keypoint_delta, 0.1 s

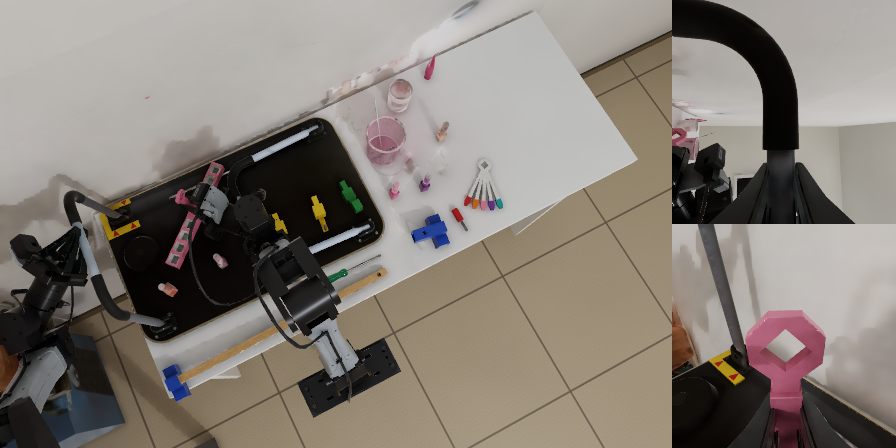R -313 1138 353, -93 12 35, 35 0 94, 14. L -467 993 248, 47 -22 85, -24 -96 -11, 15. Camera 1249, 0 97 26, 100 0 0

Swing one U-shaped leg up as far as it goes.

R499502498505500512495500486 L500500500504515502496485498
